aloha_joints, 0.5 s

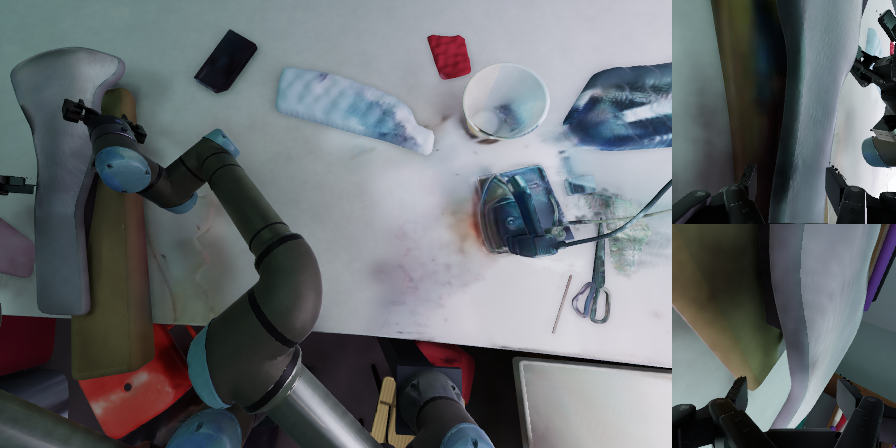R joints 133 -14 34 -175 -88 67, 680 601 109, 63 65 -42, -1 55 84, 77. L joints 139 -24 22 -49 -124 235, 486 759 115, 8 -77 -63, 8 -63 77, 60. Camera 354 -1 692, 12 3 -99, 4 -100 -2
[2.422, -0.411, 0.382, -0.861, -2.172, 4.104, 0.69, 2.322, -0.245, 0.597, -3.059, -1.528, 1.162, 0.87]

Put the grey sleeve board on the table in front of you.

[2.411, -0.463, 0.523, -0.948, -2.183, 4.089, 0.68, 2.322, -0.162, 0.439, -2.986, -1.529, 1.162, 0.88]
